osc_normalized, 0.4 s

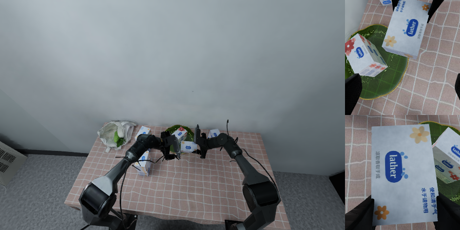R 378 -80 180, 21 55 -80, 97 -7 21, 55. L 339 50 243, 34 -50 -80, -94 -26 -24, 99. Camera -43 29 962, 65 4 -76, 7 -100 1

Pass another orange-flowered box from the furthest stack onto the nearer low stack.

[-0.013, 0.061, -0.002, -0.008, -0.036, 0.133, 0.71, 0.039, -0.075, -0.024, 0.022, -0.017, -0.120, -0.99]
